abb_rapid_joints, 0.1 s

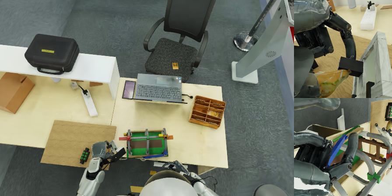R joints -6 -29 45 -98 1 -1 -21, 214 -60 167, -21 97 -15, 94 25 25, 38, tips 26 106 128, 18 150 137, 2 107 74, -19 110 78, -39 109 74. L joints 1 16 -13 -105 -56 -9 24, 354 279 86, 26 -16 -95, -88 -44 -17, 15, tips 56 -117 111, 56 -140 128, 28 -105 68, 7 -114 72, -12 -119 68. Camera 74 43 1320, 46 1 -89, 5 -100 1
T_ROB_R: MoveAbsJ [-6.0,-28.6,45.3,-97.8,1.1,-1.1,-20.6], vmax, fine, tool0;
T_ROB_R: g_MoveTo 37.7;
T_ROB_R: Set_thumb [25.9,105.8,127.7];
T_ROB_R: Set_index [18.2,149.6,136.7];
T_ROB_R: Set_middle [2.0,107.1,74.0];
T_ROB_R: Set_ring [-19.5,110.0,77.8];
T_ROB_R: Set_little [-39.5,108.6,74.2];
T_ROB_L: MoveAbsJ [1.1,15.8,-13.3,-104.8,-56.4,-9.1,24.3], vmax, fine, tool0;
T_ROB_L: g_MoveTo 15.1;
T_ROB_L: Set_thumb [55.6,-117.2,110.8];
T_ROB_L: Set_index [56.1,-139.9,127.8];
T_ROB_L: Set_middle [28.4,-105.2,67.6];
T_ROB_L: Set_ring [7.3,-114.3,72.1];
T_ROB_L: Set_little [-12.4,-119.5,68.2];

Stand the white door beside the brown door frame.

T_ROB_R: g_MoveTo 40.4;
T_ROB_R: Set_index [18.2,149.5,136.7];
T_ROB_R: Set_ring [-19.5,110.0,77.7];
T_ROB_L: MoveAbsJ [3.5,11.3,-11.8,-103.3,-53.7,-2.1,23.3], vmax, fine, tool0;
T_ROB_L: g_MoveTo 0.0;
T_ROB_L: Set_thumb [55.6,-117.1,111.0];
T_ROB_L: Set_ring [7.3,-114.3,71.9];
T_ROB_L: Set_little [-12.4,-119.5,68.1];
